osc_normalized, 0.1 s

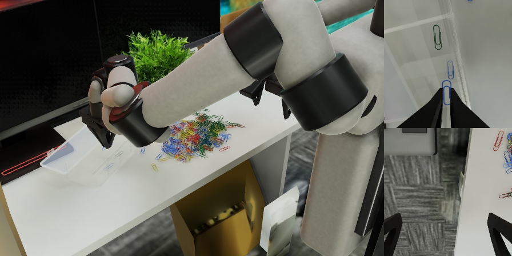R 297 -178 144, -3 1 -100, 100 0 -3, 89. L 543 150 73, 0 1 -100, -100 -10 0, 8. Camera -270 646 773, 59 -57 -58, -70 -72 0

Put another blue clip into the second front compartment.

[0.000, 0.000, 0.000, 0.000, 0.000, 0.000, -0.99, -0.001, 0.012, -0.002, 0.000, 0.000, 0.000, 0.91]
